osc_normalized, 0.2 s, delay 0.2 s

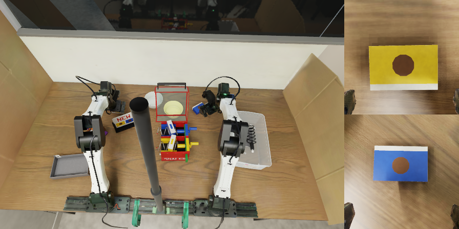R 536 -241 79, 39 30 -87, 60 -80 -1, 92. L 525 307 55, 38 0 -92, -4 -100 -1, 92. Camera -112 -36 1008, 54 0 -84, 3 -100 2

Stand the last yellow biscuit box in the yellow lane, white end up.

[0.000, 0.000, 0.000, 0.000, 0.000, 0.000, -0.99, -0.001, -0.003, -0.001, 0.000, 0.000, 0.000, -0.99]
